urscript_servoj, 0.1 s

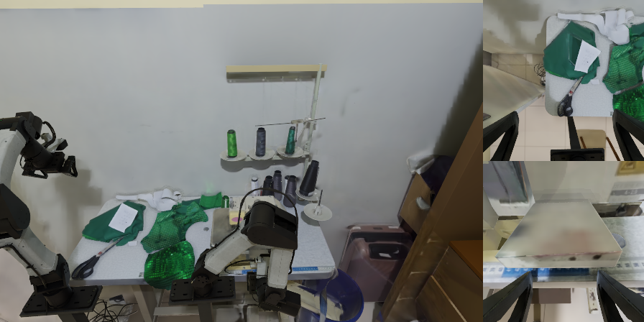R joints -103 127 35 -16 -58 -111, 98 -427 21, 86 -3 -51, -4 -100 -1, 65. L joints 13 78 98 -85 6 12, 274 265 396, 44 -1 -90, -1 -100 1, 98. Camera -509 -311 886, 86 -6 -51, -8 -100 -1
servoj([-1.7997, 2.2200, 0.6109, -0.2758, -1.0044, -1.9307]) # right
rq_move(85) # right
servoj([0.2315, 1.3620, 1.7125, -1.4817, 0.1130, 0.2108]) # left
rq_move(0) # left

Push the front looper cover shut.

servoj([-1.8027, 2.2191, 0.6090, -0.2882, -1.0209, -1.9332]) # right
rq_move(105) # right
